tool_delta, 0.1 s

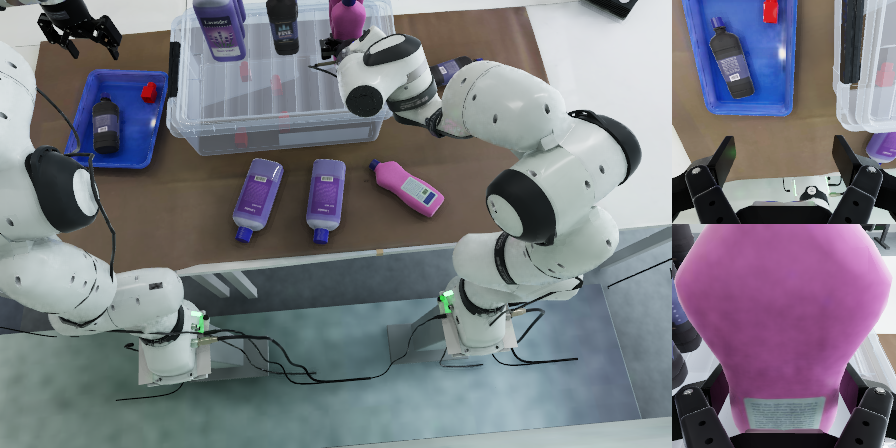R 19 840 806, -8 44 89, 100 0 9, 80. L -551 779 693, -3 100 -6, 100 3 -4, 87. Camera 1110, -1 94 35, 100 1 0

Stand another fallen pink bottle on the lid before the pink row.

R493501501500498500508
